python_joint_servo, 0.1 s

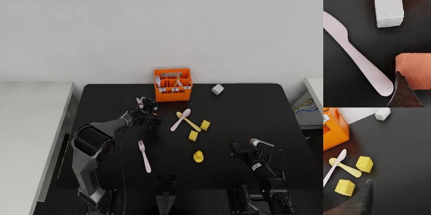R joints 2 18 -12 3 31 20, 180 -287 147, 83 4 -56, -17 -93 -32, 100. L joints -29 105 -59 8 18 -14, 373 99 34, 42 -20 -88, -43 -90 -1, 29. Camera -97 46 880, 54 0 -84, -1 -100 0
right.servo_j([0.028, 0.313, -0.206, 0.044, 0.536, 0.347])
right.gripper.move(0.100)
left.servo_j([-0.515, 1.827, -1.023, 0.137, 0.315, -0.242])
left.gripper.move(0.029)

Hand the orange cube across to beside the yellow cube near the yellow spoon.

right.servo_j([0.043, 0.478, -0.344, 0.157, 0.606, 0.444])
left.servo_j([-0.498, 1.738, -1.059, 0.011, 0.418, -0.022])
left.gripper.move(0.000)
